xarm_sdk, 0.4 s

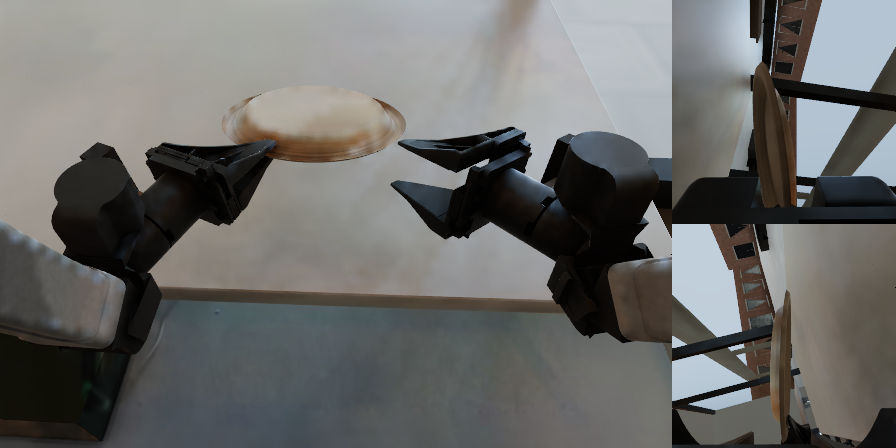R 433 -33 168, 74 66 -15, -24 6 -97, 48. L 454 119 165, 88 -47 1, 6 14 99, 8. Camera 61 36 533, 62 1 -78, 3 -100 1
right.set_servo_cartesian([433.4, -32.5, 167.7, -98.5, 11.6, -49.8])
right.set_gripper_position(554)
left.set_servo_cartesian([453.9, 118.9, 164.9, 89.2, 8.6, 62.0])
left.set_gripper_position(87)

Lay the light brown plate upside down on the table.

right.set_servo_cartesian([447.1, -16.9, 164.5, -98.4, 11.5, -50.0])
right.set_gripper_position(472)
left.set_gripper_position(0)
